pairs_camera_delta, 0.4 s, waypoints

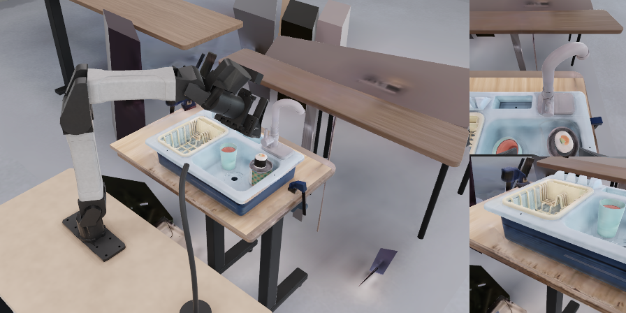R 30 -70 1220, 55 12 83, 73 41 -54, 74. Camera 881, 0 -80 -60

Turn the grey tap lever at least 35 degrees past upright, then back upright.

done
